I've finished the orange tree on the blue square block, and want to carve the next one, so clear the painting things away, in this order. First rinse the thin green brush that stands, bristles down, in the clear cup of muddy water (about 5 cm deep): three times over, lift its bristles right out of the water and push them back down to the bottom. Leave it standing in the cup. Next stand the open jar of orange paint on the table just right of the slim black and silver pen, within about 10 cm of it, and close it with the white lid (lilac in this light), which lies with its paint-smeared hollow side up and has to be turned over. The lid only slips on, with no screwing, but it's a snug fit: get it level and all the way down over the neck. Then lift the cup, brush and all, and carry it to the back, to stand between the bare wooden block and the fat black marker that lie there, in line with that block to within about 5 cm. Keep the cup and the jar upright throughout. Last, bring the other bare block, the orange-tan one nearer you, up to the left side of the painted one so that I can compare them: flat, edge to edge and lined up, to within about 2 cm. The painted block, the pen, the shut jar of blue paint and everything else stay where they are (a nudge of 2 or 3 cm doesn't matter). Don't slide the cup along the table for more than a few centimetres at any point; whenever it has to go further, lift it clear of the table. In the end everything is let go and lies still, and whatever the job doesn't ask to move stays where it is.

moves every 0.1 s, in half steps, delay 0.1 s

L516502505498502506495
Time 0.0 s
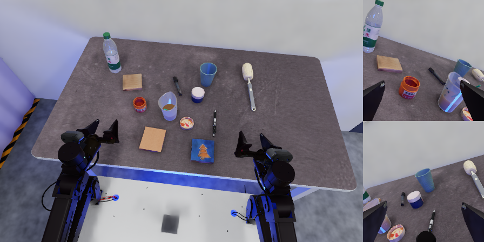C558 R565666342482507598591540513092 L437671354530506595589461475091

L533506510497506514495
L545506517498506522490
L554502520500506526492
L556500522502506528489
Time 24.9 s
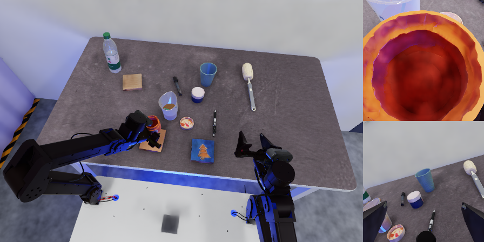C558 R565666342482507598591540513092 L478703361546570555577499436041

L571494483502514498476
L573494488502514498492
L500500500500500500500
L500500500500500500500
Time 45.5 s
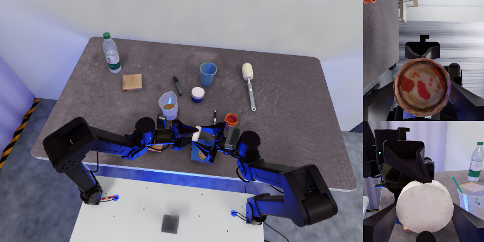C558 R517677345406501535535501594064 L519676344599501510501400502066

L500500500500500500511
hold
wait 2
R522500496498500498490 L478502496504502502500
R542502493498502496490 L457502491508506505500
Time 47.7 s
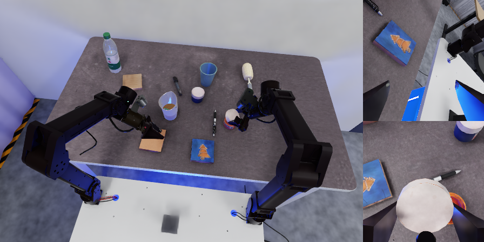C558 R558688372451583526548501588064 L485681346583549475518433428079

R542528527477504466490 L451534510534526522500
R534536528479504467490 L451536514534526522500
R513542519484504479490 L451542518534526520494
R495544512489502489490 L451546520532526520494
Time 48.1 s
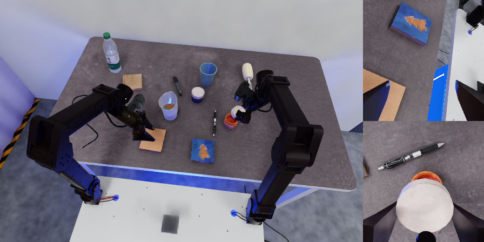C558 R566693379472594517550500587064 L477688348572565475512453412078

R490526507494502496490 L450550522532526520494
R494510502 L450548524532526520500
L451548522532524520495
L457544519529522516500
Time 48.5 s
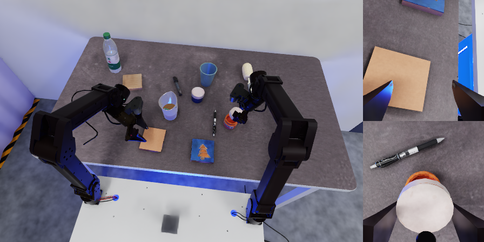C558 R565698381476596514550500587064 L468697353560578480501474404071

R498502496 L469532514521516512500
R498502496 L475526512517514511500
R498502496 L477524510513512509500
R498502496 L477522508511510507500
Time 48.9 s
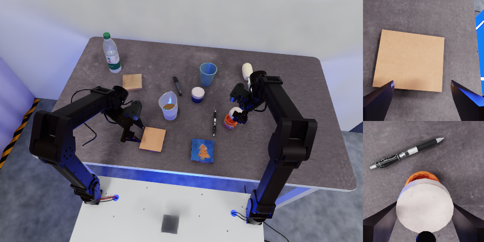C558 R565698381476596514550500586064 L463703356551585486492488401068

L480516505509508507500
L484514503506506506500
L490508501
L490508501502504504500
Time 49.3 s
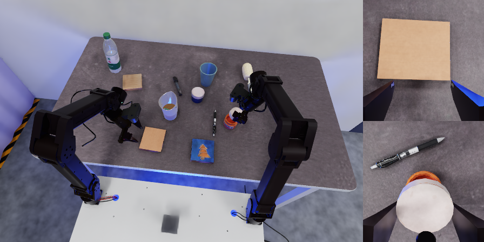C558 R565698380476596514551501586064 L460706358548587489488494401068

L488510501504504504500
L486512501504504506500
L488510501504504504500
L492504501
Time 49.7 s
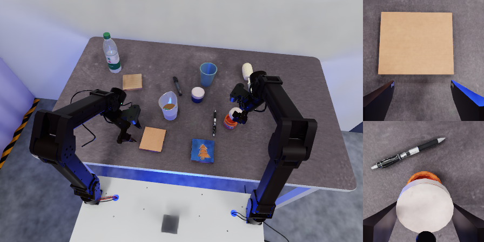C558 R565698380475596513551501586064 L458708359545589491484498401068

L496500498
L498500496
L498500496
L498500494
L498500494
L498500494
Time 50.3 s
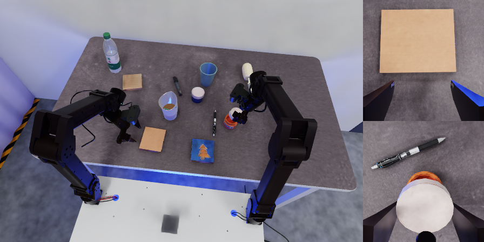C558 R565698380475596513551501586064 L458709359545589492484500401068

L498498496
hold
hold
hold
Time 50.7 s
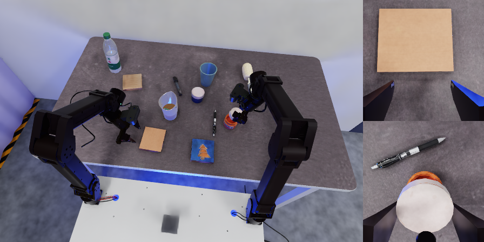C558 R565698380475596513551501586064 L457709359545589491484498401068

hold
R500514500
R500528500
R500536502
R500536506
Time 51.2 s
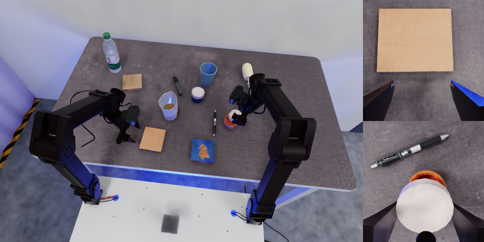C558 R565702379475596512551502586064 L457709359545589491484498401068

R500522506
R493508511502500496490
R487504513499500492490
R489504511493500484490
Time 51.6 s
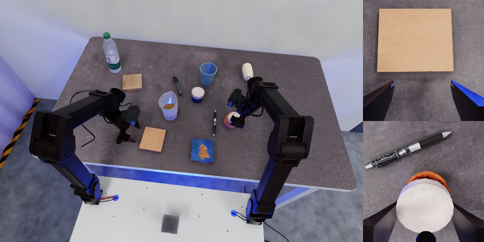C558 R564706380476596512551502586064 L457709359545589491484498401068

R496506506490502479490
R502508502486502471490
R502508502483500467490
R504508500486500473490
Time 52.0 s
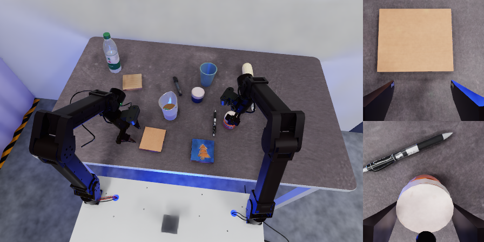C558 R562707382486599507551501586064 L457709359545589491484498401068

R506510498488502479490
R506510500495502488490
R508514499497502492490
R508514499
